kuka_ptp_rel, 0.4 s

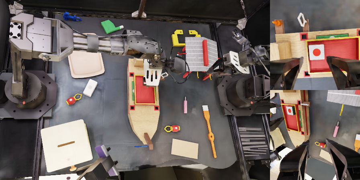R joints -11 -45 44 4 58 80, 28 -225 228, 5 53 -85, -1 -85 -53, 32. L joints 5 18 -4 1 65 10, 49 -4 135, 3 -20 -98, -99 9 -5, 42. Camera -255 197 861, 31 -18 -93, -4 -98 18

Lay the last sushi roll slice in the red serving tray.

R: GRIP(33.1)
L: PTP_REL {A1 2.34, A2 -5.56, A3 4.74, A4 2.51, A5 1.77, A6 7.40}
L: GRIP(47.6)
